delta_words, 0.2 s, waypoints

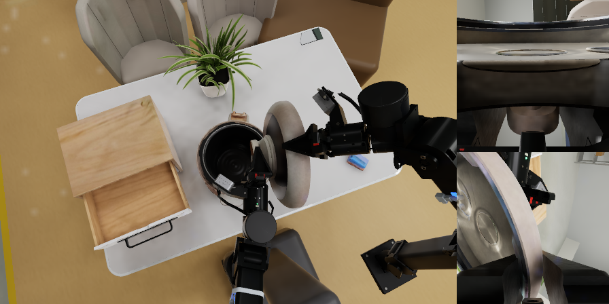R 125 508 161, -82 57 7, -57 -81 -16, 16. L 69 615 176, 4 1 100, -5 100 -1, 43. Camera 1064, 0 96 28, 100 0 0

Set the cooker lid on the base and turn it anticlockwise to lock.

R down 1 tipaway 0 close 16 L right 1 up 1 away 1 tipaway 0 close 43
